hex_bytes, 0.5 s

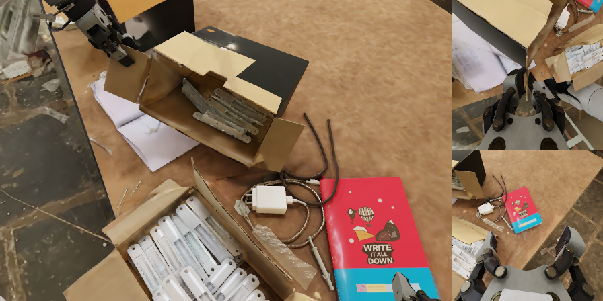R 270 454 117, 32 57 75, 92 -2 -38, 121. L -193 469 565, 51 85 -10, 23 -24 -94, 3. Camera 714, 0 81 59, 100 0 0

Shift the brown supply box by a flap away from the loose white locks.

8008008008008008000008BC66C7D58E27C3813FFF
